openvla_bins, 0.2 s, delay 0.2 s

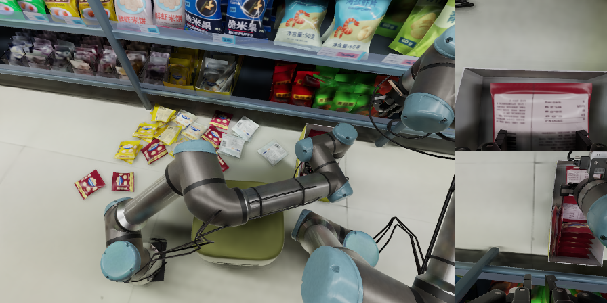R 489 -122 697, 20 24 95, -97 -10 24, 18. L 381 119 985, -1 58 82, -98 -17 12, 70. Camera 1003, -2 -46 -89

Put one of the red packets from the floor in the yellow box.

128 128 128 128 128 128 54 128 129 130 128 128 128 156
